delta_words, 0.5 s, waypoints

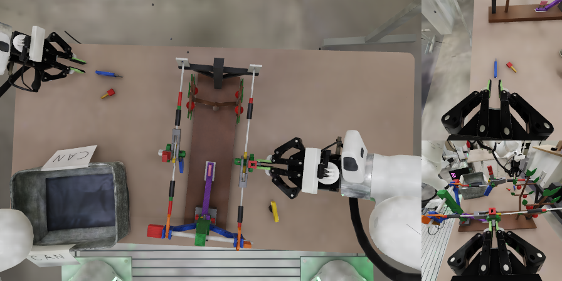R 101 646 -38, -86 50 8, 8 -3 100, 10. L -393 801 230, 70 70 -13, -17 -1 -99, 22. Camera 852, -2 100 2, 100 2 0

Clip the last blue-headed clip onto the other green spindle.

R right 0 tipaway 0 close 10 L right 31 down 34 near 6 tipnear 2 open 1
